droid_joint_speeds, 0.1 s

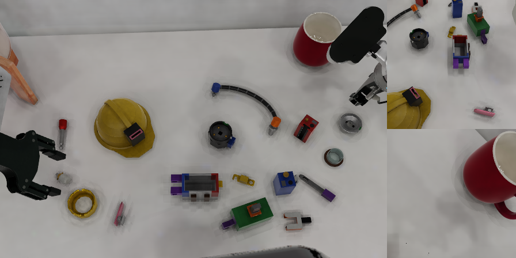R joints 49 75 -147 -63 61 48 2, 475 -358 76, 37 -16 -91, 55 -75 36, 46. L joints -40 -74 113 63 -100 -83 86, 340 207 162, -6 -49 -87, -99 12 0, 51. Camera 98 21 775, 43 -5 -90, -12 -99 0

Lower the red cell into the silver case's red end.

[0.17, 0.01, 0.12, 0.09, 0.57, 0.44, -0.47, 0.27, 0.00, 0.00, 0.00, 0.00, 0.00, 0.00, 0.00, 0.16]
